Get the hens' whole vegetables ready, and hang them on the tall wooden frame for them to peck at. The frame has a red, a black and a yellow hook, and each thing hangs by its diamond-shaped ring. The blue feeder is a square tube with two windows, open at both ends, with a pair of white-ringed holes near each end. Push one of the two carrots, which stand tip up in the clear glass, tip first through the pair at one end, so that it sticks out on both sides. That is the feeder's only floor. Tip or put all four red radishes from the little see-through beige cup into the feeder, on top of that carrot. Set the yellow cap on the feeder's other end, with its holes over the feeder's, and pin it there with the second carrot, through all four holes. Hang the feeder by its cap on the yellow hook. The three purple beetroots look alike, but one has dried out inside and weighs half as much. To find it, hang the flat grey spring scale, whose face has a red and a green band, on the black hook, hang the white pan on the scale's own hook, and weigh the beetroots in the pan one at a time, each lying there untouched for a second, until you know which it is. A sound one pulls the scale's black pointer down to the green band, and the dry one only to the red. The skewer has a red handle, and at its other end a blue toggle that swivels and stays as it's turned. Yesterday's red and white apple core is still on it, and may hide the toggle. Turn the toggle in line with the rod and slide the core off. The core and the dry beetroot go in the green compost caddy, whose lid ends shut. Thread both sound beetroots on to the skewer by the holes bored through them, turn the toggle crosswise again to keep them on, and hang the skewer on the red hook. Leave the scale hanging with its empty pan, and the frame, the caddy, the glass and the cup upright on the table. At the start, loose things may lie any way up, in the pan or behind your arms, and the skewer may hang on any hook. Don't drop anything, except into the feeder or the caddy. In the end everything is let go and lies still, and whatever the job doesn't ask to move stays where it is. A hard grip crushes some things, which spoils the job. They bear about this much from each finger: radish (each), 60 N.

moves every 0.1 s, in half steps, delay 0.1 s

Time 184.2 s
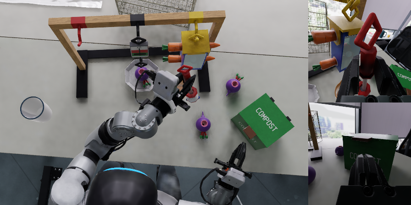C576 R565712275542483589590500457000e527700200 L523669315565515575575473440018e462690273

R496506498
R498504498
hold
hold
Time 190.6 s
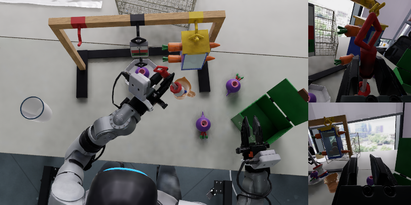C576 R559682289491475596598515513018e546693203 L509675318567498574570468436018e446699266

R421514510511468507500 L423492514509508469490
R431516509509472507500 L429494513507508471490
R429518511509472507506 L435496513501512470490
R423518514509470509506 L437498513499514468490
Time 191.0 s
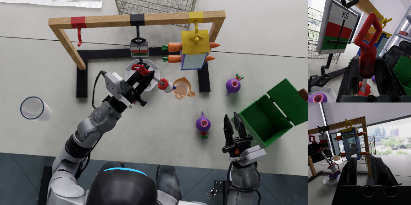C576 R547682291475467591593516532019e544697206 L496675320569484570560459431018e437701258

R427518514509472507500 L441500512497512470490
R425518516509472507500e475530533 L447502511495512470490
R419518518511470507500 L449502511493514471490
R421518518509472507500 L453504511493512473490
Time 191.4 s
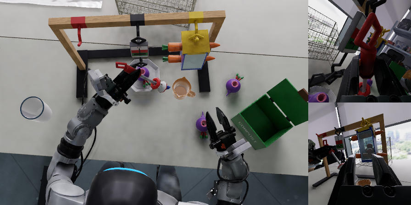C576 R535683294462458582586517548023e542701212 L488676322571473565546448428018e434702255

R420520520509470507500 L457504510491514473490
R416516521511470507500 L461506508491514471490
R420514520511470507500 L465506508489514475490
R419516518511470505500 L469506509487516471490
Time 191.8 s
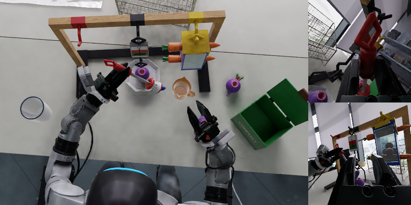C576 R522684299451450572576515563023e538706220 L481677323572465560530438428018e432702254

R419514518511470507500 L471508509485518467490
R439512512507478505500 L477504508489514475490
R452512507504484504500 L481504508487514471490
R458508504504486502500 L485504510485518467490
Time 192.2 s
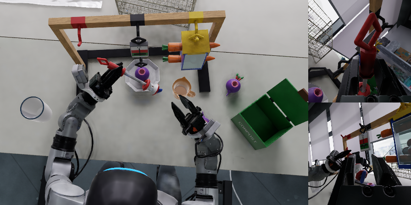C576 R513685302444445562567514573023e534708228 L477680325571458557513429431018e433701256

R464504502504488502500 L485506514482520462490
R474504499502490502500 L489508513480520460490
R479502496500494502500 L495510513478518460490
R481500496 L501508512478518460490
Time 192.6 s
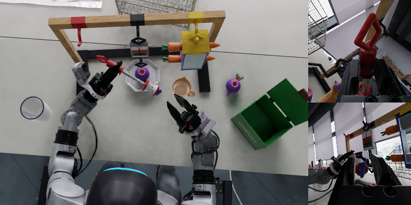C576 R510686303442444559564513576023e533708231 L476682327567450555490421439018e435701259

R483498496 L505508512480518460490
R483498496 L507508509480516464490
R488500497 L507506507485512473490e529502511
R492500497 L509502505488510477490e529502509
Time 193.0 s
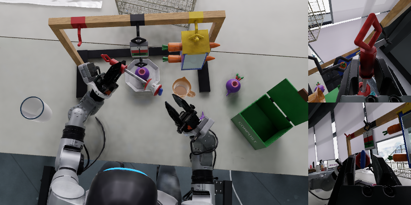C576 R509686303442443558563513576023e533708231 L478684329560443556467419452018e440701261

R496500498 L509502507490508481490
L505502508490508483490
L507502505492508485490
L504498504492506485490
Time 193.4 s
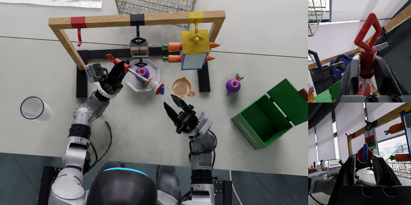C576 R508686303441443557563513577023e532708231 L480686330556440557456420459018e444701263

L502496502497504488490
L500492500499502494490
L498492500
L500490500
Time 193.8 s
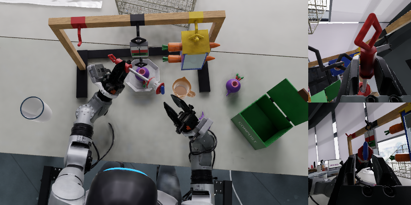C576 R508686303441443557563513577023e532708231 L481686330554440558452421462018e445700263

L498492500
L500492500
L500494500
L500496500
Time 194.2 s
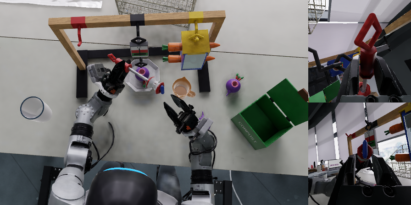C576 R508686303441443557563513577023e532708231 L480686330554439558451421462018e445700264

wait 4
R496498504
R495496509
R489494515500498498500
R486492522
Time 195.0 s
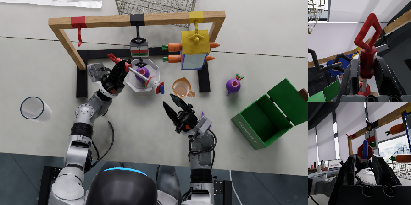C576 R507685303441443557562512577023e532708232 L480685330554439558451421462018e445700264

R482492524
R482492522496500500500
R484492518
R489494511
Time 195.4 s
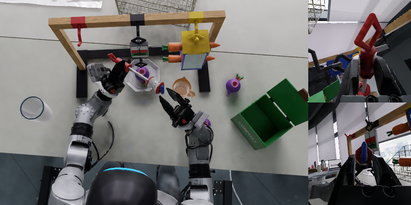C576 R504684307440443557562513578023e531708235 L480685330554439558451421462018e445700264

R489490511
R485486512
R485486512
R489490507
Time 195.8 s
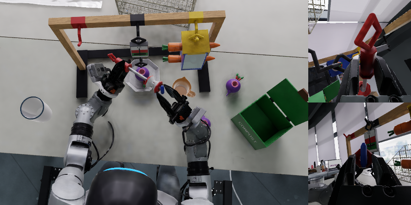C576 R503683309440444557562513577023e531708237 L480685330554439558451421462018e445700264

R494492505
R496494502
R498494500
R498496500
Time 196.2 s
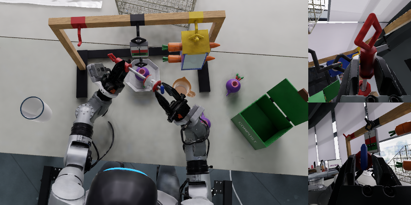C576 R502682310440444557562513577023e531708238 L480685330554439558451421462018e445700264

R498496500500498500476
R498496500500498500476
R498498500500500500489
R500498500500500500492
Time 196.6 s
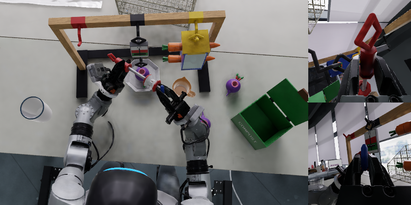C576 R502682310440444557562514578009e531708238 L480685330554439558451421462018e445700264

R500498500502500500492
R500498500500500500492
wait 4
R500500500495498494492
R498502500491498489492
R498504500484496478492
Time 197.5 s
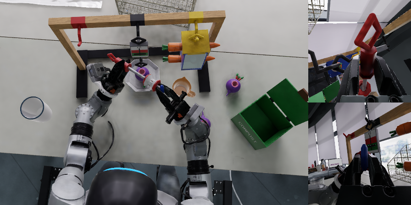C576 R501682310439446558561513578009e532707237 L480685330554438558451422462018e445700264

R498504498477496472492
R498506498472494467492
R498506500471494469492
R498506500471494469492
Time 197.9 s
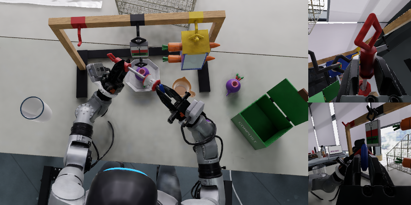C576 R501682310429466562562512578009e540705237 L480685330554438558451422462018e445700264

R500506500471494469492
R500506500471496469492
R500506500471496469492
R502506500471496469492 L504500498
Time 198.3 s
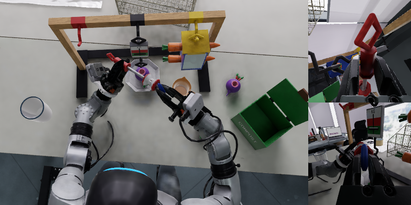C576 R501683310423493563562512577009e549699240 L480685331553438558451422461018e445700264

R504506498469494469492 L504500498
R504506498469494469492 L506500497
R504506498469496469492 L506498497
R504504498471496471492 L506498497
